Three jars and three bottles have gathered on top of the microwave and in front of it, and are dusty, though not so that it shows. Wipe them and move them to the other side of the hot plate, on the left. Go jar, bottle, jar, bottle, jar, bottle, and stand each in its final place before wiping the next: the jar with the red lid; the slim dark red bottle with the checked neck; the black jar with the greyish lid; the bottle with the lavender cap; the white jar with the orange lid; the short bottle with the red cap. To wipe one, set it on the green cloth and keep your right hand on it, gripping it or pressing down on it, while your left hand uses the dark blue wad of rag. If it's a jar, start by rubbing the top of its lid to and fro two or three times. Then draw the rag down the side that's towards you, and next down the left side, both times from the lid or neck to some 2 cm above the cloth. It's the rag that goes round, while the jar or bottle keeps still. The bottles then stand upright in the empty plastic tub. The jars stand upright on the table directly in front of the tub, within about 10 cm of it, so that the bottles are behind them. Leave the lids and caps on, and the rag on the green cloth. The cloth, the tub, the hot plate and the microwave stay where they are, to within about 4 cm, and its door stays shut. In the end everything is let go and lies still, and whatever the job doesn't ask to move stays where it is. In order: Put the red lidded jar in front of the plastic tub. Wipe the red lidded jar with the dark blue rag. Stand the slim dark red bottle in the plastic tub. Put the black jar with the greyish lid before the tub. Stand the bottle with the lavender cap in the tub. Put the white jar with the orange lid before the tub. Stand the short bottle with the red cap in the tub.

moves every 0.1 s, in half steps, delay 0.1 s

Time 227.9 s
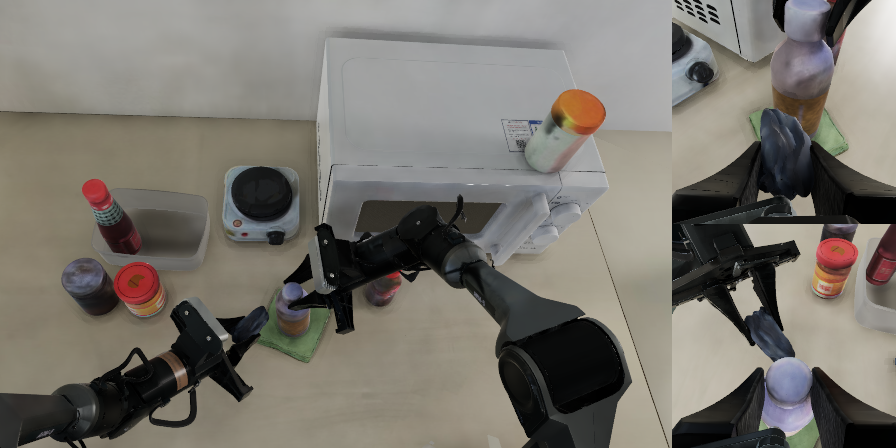C561 R500685320425565486482500598031 L485697311563551558568499426028

R495486505 L487500493
R495486505 L489504495
R495486505 L488504497
R495486505 L488504497
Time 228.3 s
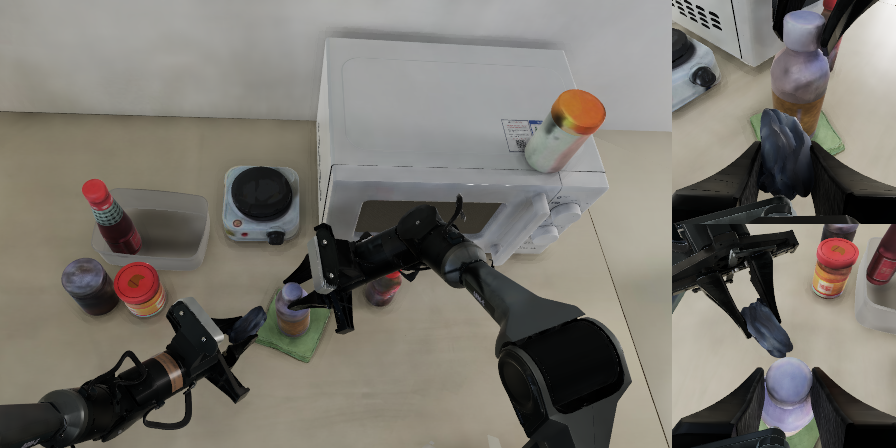C561 R500685320425565486482500598031 L484696310564551558568499426028

R495486505 L492502498
R495486505 L496502499
R495488505
R497488503
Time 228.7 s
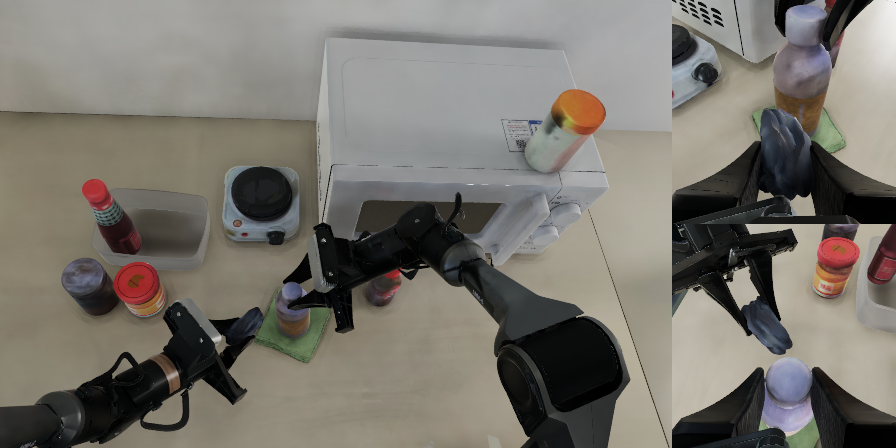C561 R500685320426565485482501598031 L483696310563552558568499427028

R497490503
R497492503
R497492503
R497494503
R498494501
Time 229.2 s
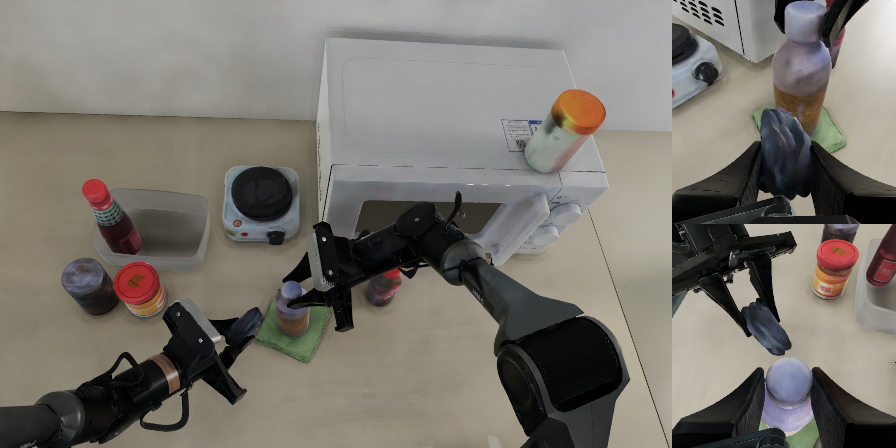C561 R500684321425565485481501598031 L483696310563552558568499427028

R500496502
R500496502
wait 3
R491474504500504502490 L495490486
R482448508499506504490 L490480471502498499490
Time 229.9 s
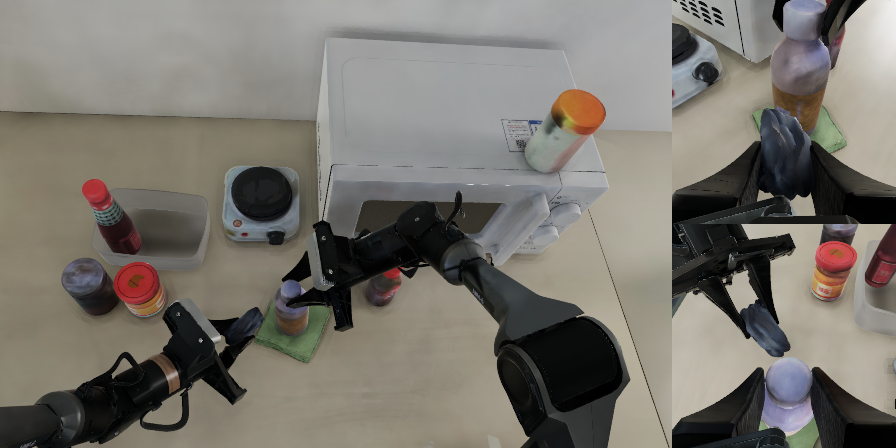C561 R499684321425564486482501598031 L483696310563552558568499427028

R463442518499514506490 L482468455
R447446524499520506490 L476462443
R436458534499526504490 L476466445500500500490
R434462546500532502490 L477472449
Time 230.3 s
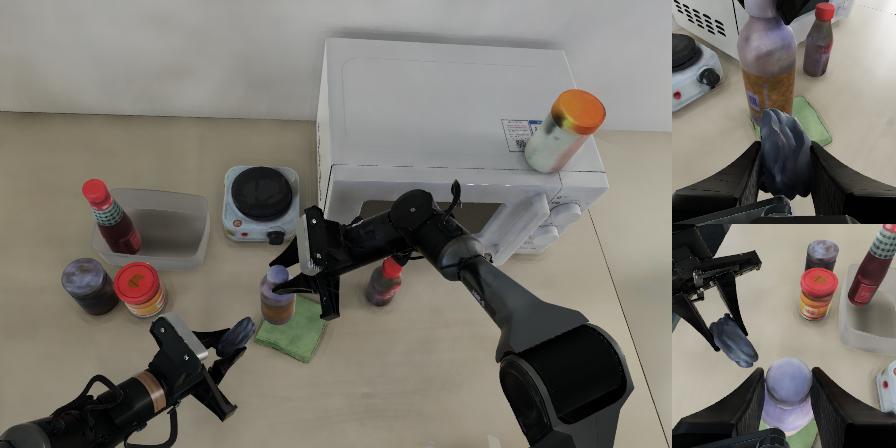C561 R493675323422562490488500599031 L480690303563549560569499427028

R455476541502524500490 L487484468
R456480545500524500490 L493494484
R451482552500524498490 L497500495
R444478563500528498490
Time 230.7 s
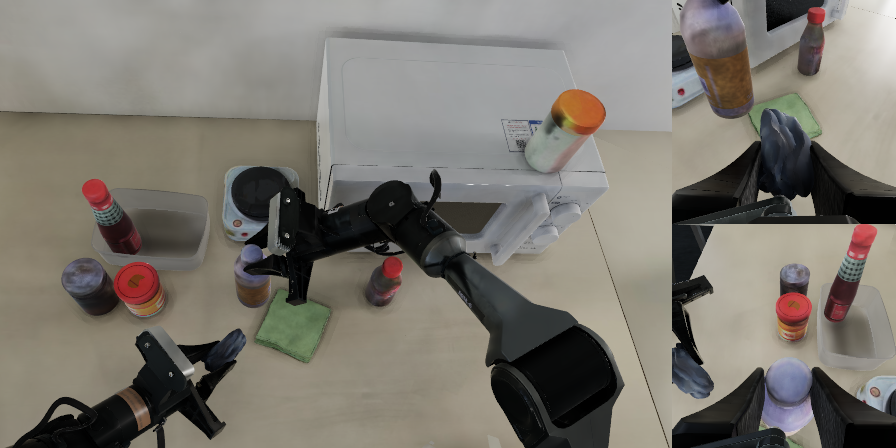C561 R484668329420560500500500600031 L478687298563549560569499427028

R442476564500528498490
R462488549500520498490
R461488550502518499490
R456484557503520497490
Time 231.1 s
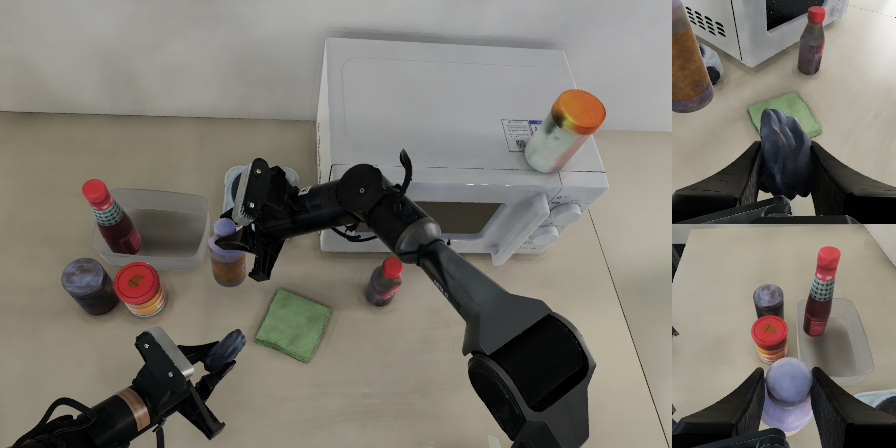C561 R475664335420560507510502599031 L478687298563550559569499428028

R447478568503524497490
R442476571502524499490
R442480573504526499490
R442486573504528499490
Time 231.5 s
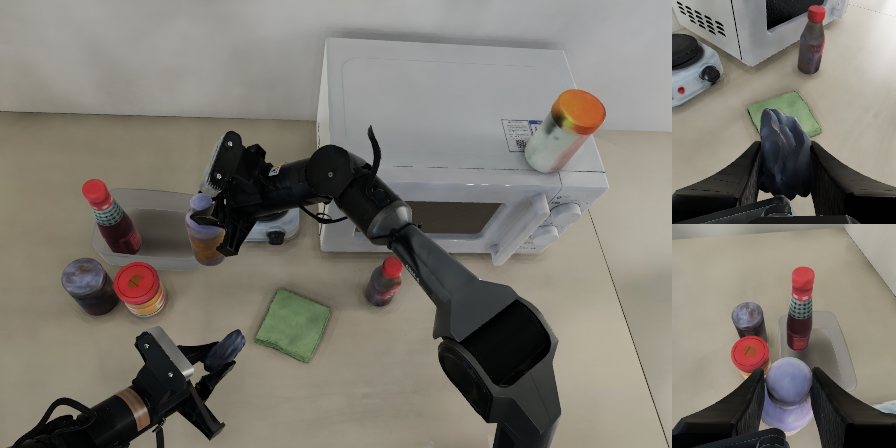C561 R466660344422561513519502598031 L478687298563550559569499428028

R444494573504532499490
R443498575504536501490
R444504573506542501490
R449504568507544504490
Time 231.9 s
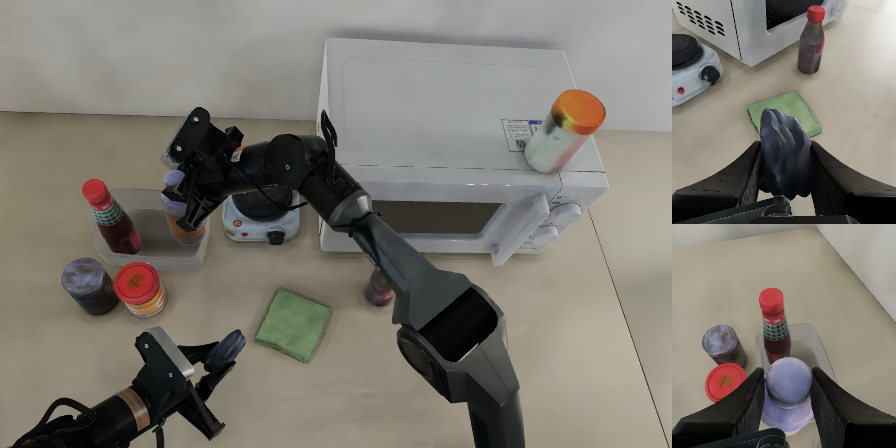C561 R456660353426563523533503594031 L478687298563550559569499427028

R462502555509536504490
R468496548512534509490
R471492543514530510490
R472486541516530512490
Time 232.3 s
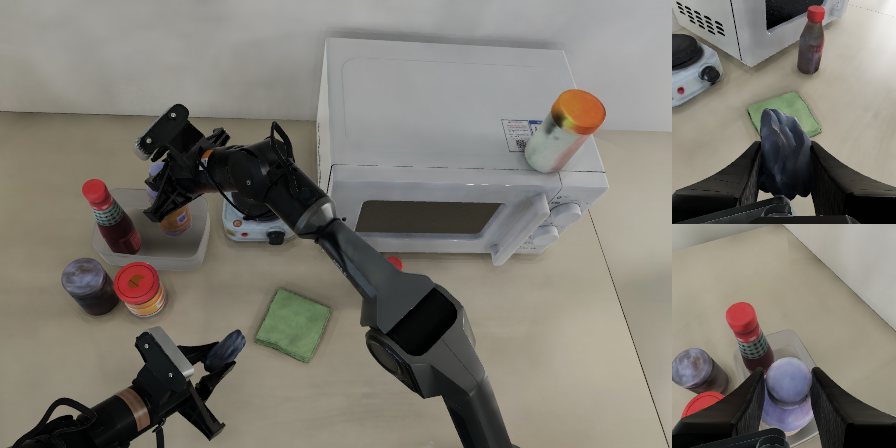C561 R449664358432564536549503587031 L478687298563550559569499427028

R473482537516524512490
R481480530516516510490
R483478527516514512490
R483476527516514512490
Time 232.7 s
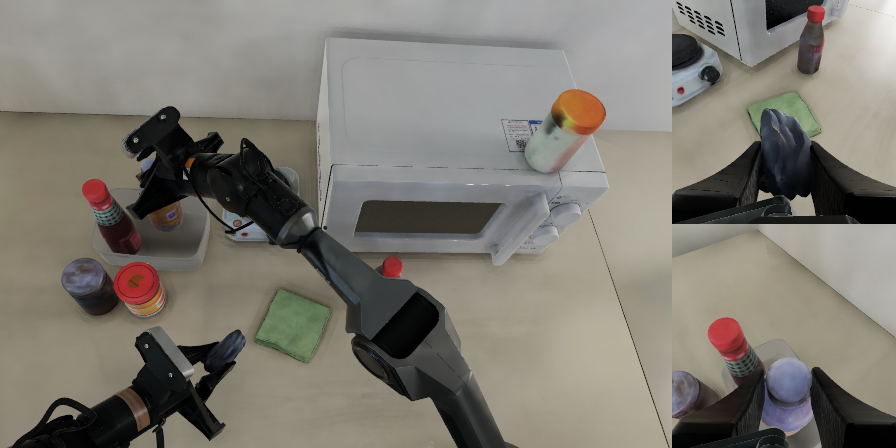C561 R446666361436563544559503581031 L478687298563550559569499427028

R479476526517514514490
R478480526518514512490
R480478524518512512490
R485476521516508510490
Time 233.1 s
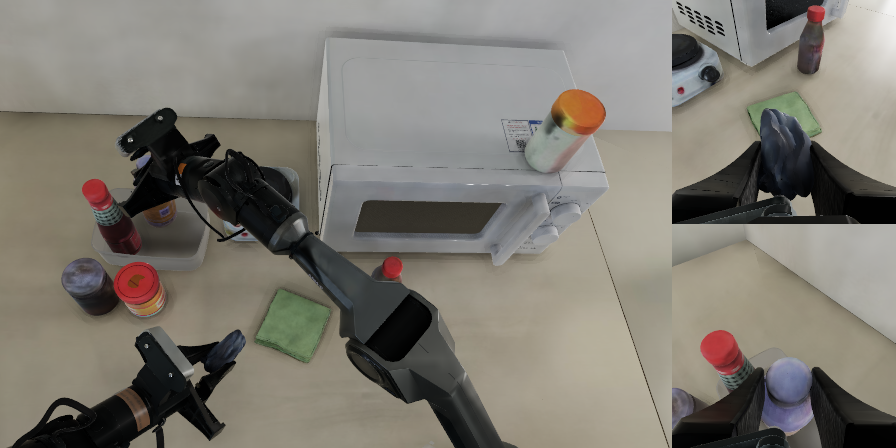C561 R444666362437560550564503577031 L478687298563550559569499427028

R489472520514504510490
R492470519514502510490
R494470517515502508490
R494470515515502508490
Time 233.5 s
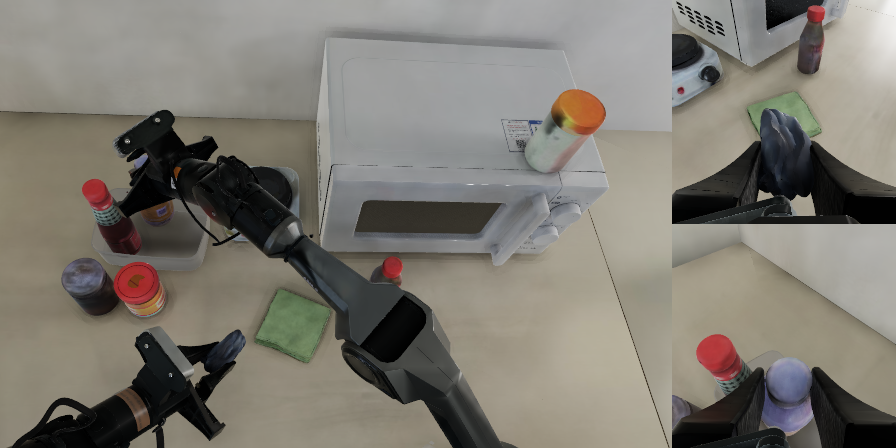C561 R443667363438559552566503575031 L478687298563550559569499427028

R494470515515502508490
R493474513513500507490
R494482507507500504490
R497488503
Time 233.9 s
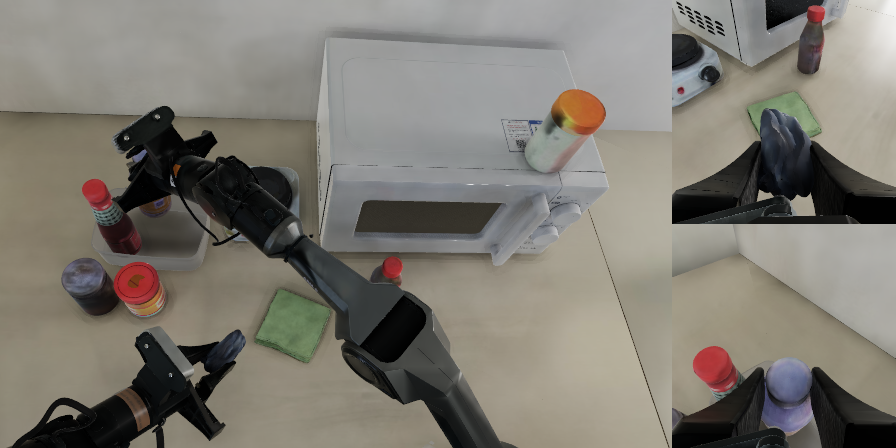C561 R443664365437555555566501575031 L478687298563550559569499427028

R500494502
hold
R500506500
R500504498
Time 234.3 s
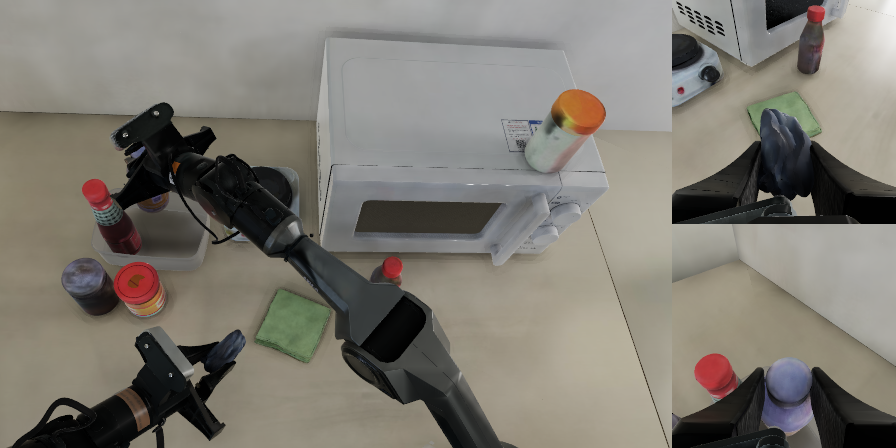C561 R442663365437554556566501575031 L478687298563550559569499427028

R500504500
hold
hold
hold
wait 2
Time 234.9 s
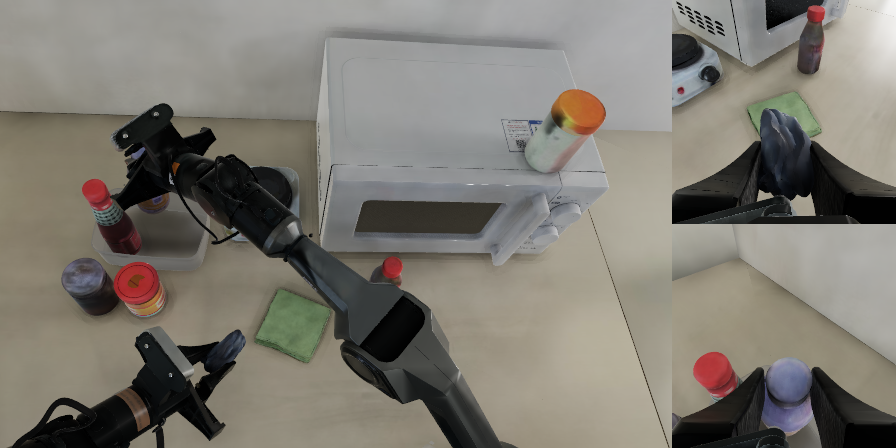C561 R442663365437554555566501575031 L478687298563550559569499427028

hold
R498518501
R497536503497500497490
R493560504495500495490
R492576506493500494490
R493558504
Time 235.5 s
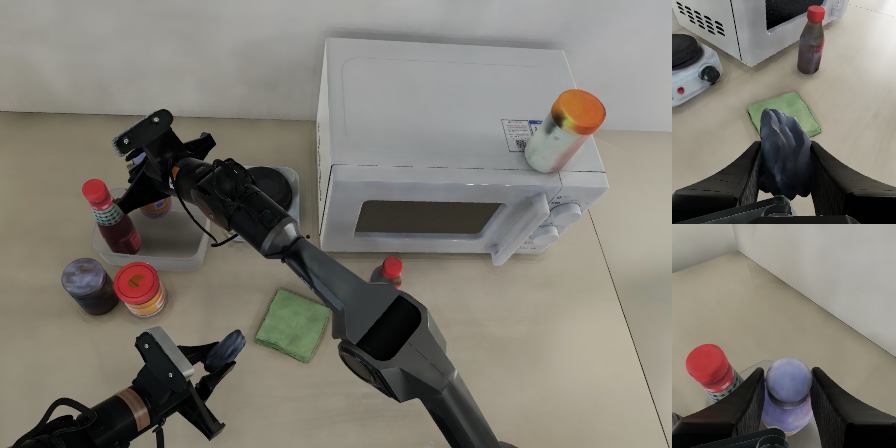C561 R442668365438556555566501575031 L478687298563550559569499427028

R492554506497500497490
R492546506497500497490
R492542506
R495526505
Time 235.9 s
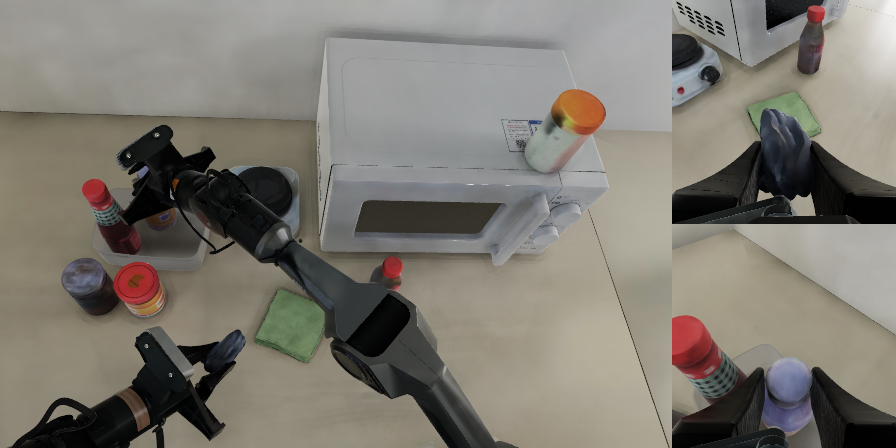C561 R441679366440560553566501575031 L478687298563550559569499427028

R495520505
R495520503500500500490
R495522503
R497524503
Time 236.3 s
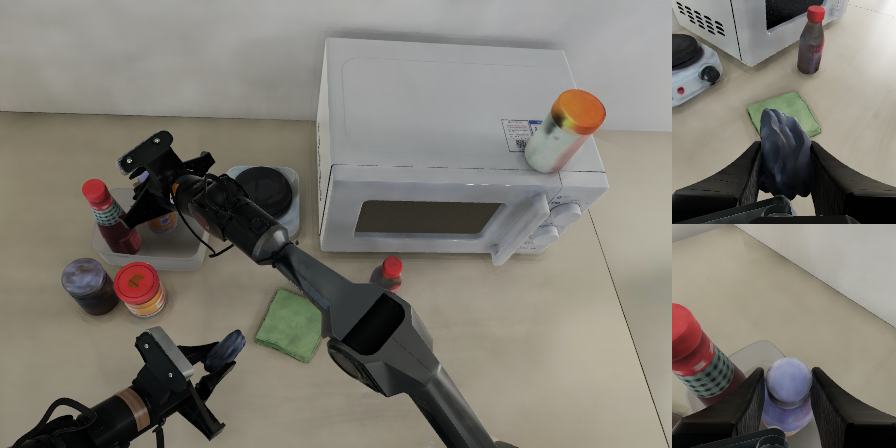C561 R441682366440560553566501575031 L478687298563550559569499427028

R497514503
R498508501500500500490
R498508501
R498512501498500500490
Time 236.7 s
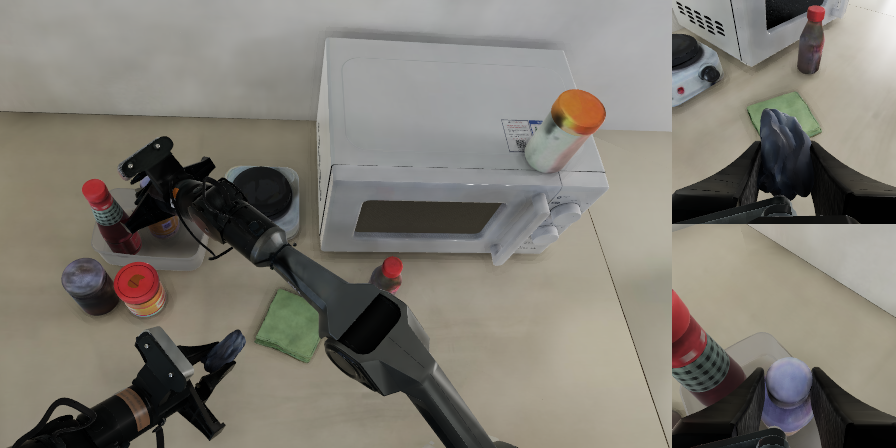C561 R441686366441562552566501575031 L478687298563550559569499427028

R498512501
R500506502
R500504500
R500506500
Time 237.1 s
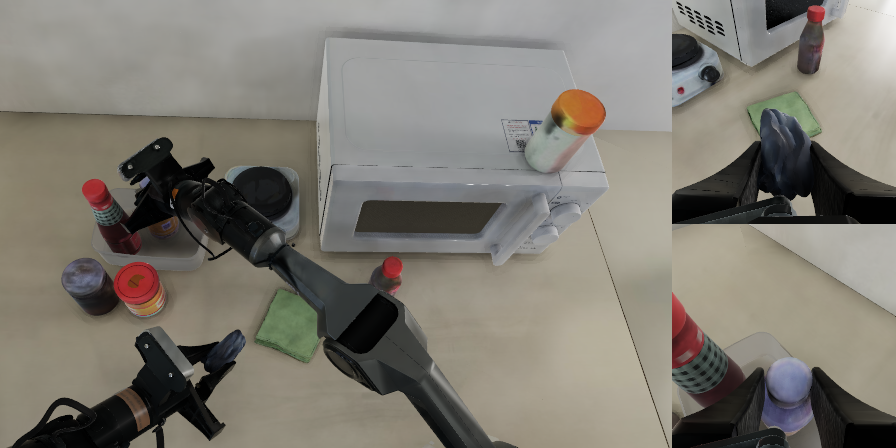C561 R440687367441562552566501575031 L478687298563550559569499427028

R502506500
R502504499
R502504499
R502506499
R502504499
R502504499
R500504498
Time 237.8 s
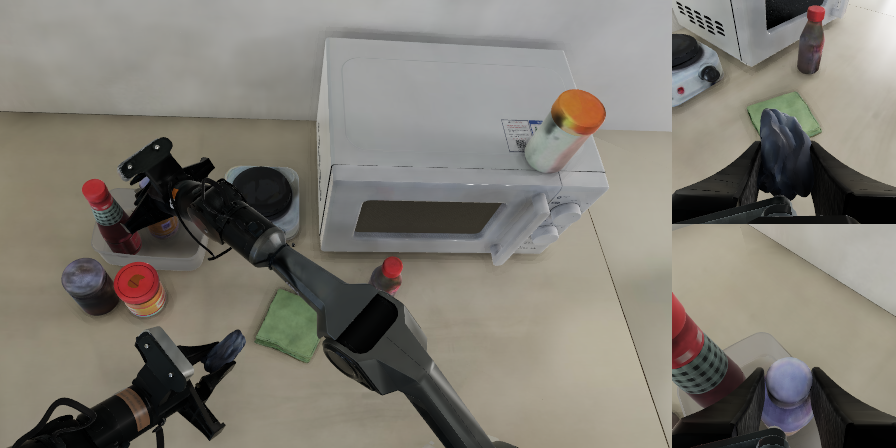C561 R440687367441562552566500575031 L478687298563550559569499427028

R500504498
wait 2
R500504500500500500518
R500504500500500500518
R500504500500500500515
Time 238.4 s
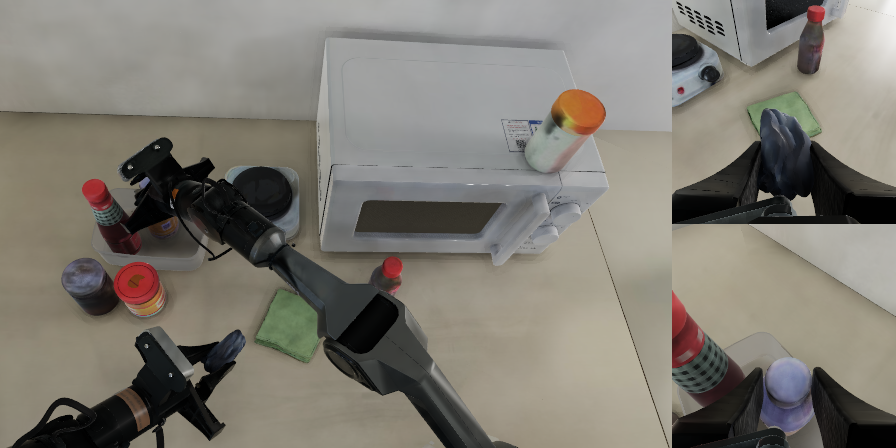C561 R440687367441562552566500575040 L478687298563550559569499427028

R500504500
R500504500
R500504500
R500504500
R512476491
R523446481
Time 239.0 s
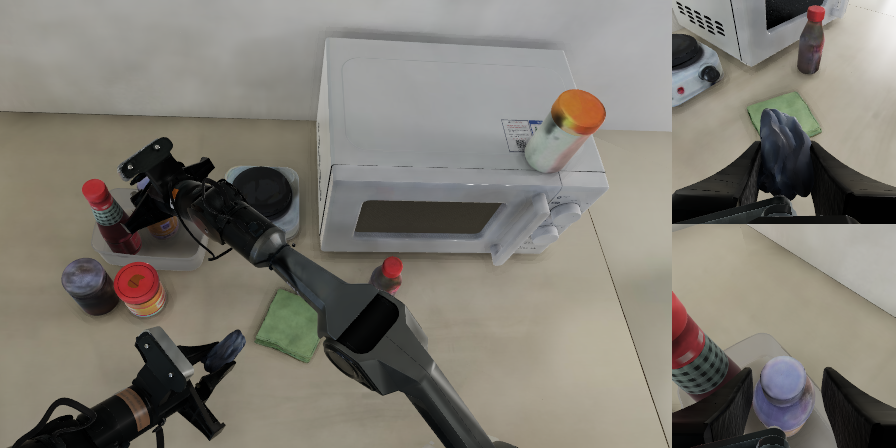C561 R440686367441562552566500575048 L478687298563550559569499427028

R539412474498502500500
R548388472
R565402478497508497500
R576424483495510497500
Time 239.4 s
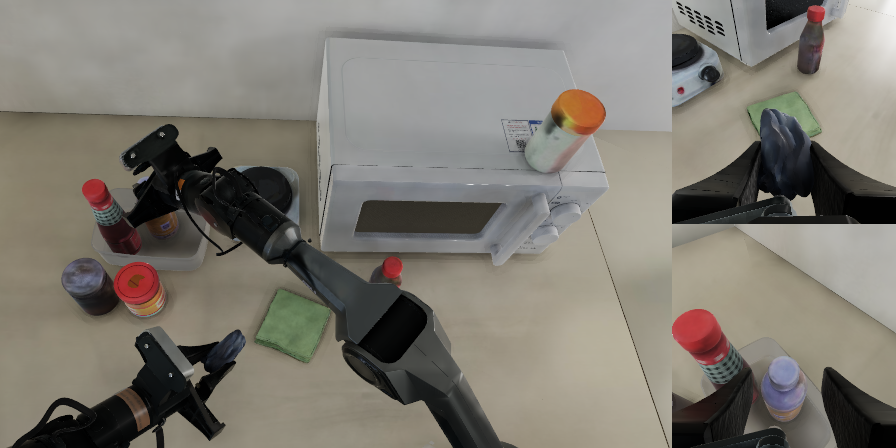C561 R445672362440561552566501575048 L478687298563550559569499427028

R589452496493514494500
R595468506491518494500
R570486510493514494500
R570486508495514495540
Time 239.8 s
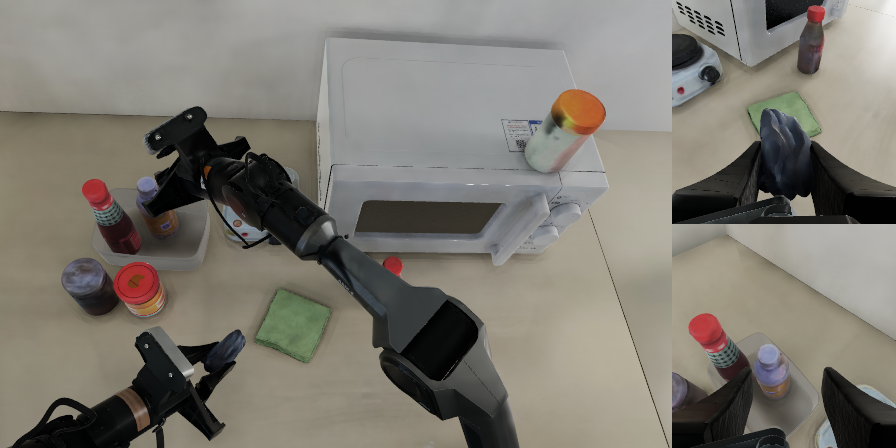C561 R457661360444563554571503571048 L478687298563550559569499427028

R577482506495514495540
R562488506497512495536
R568482508497514495517
R575480505497516495506
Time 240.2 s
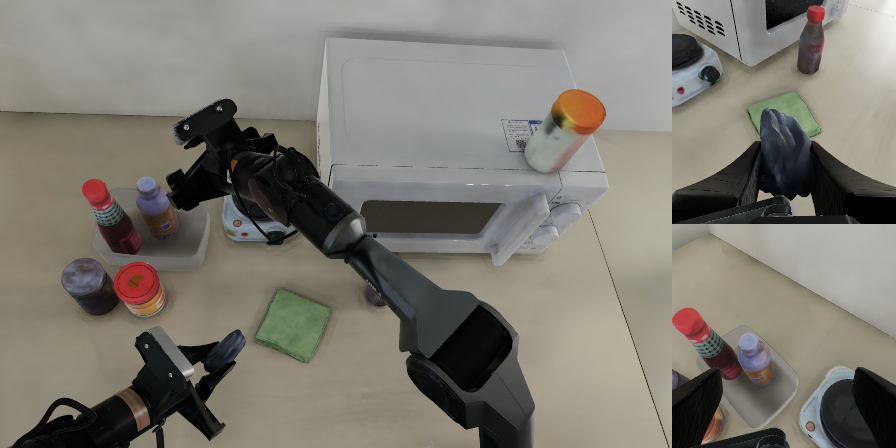C561 R466657360448565556575503566096 L478687298563550559569499427028

R560488506497512495500
R568484508497514495500
R577482506495514495500
R563490505495512495500
